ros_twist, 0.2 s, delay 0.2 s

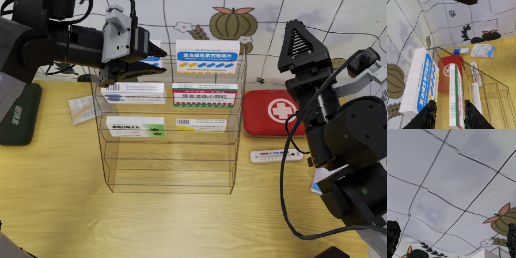R 321 -201 443, 98 15 15, 21 -46 -86, 94. L 314 23 402, 11 -89 -44, -95 4 -32, 27. Camera -47 -26 869, 45 -1 -89, -1 -100 1

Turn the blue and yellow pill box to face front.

right_twist: {linear: {x: 0.001, y: -0.002, z: 0.001}, angular: {x: 0.00, y: 0.00, z: 0.00}}
right_gripper: {position: 0.094}
left_twist: {linear: {x: 0.003, y: 0.002, z: 0.001}, angular: {x: 0.02, y: -0.01, z: 0.00}}
left_gripper: {position: 0.027}
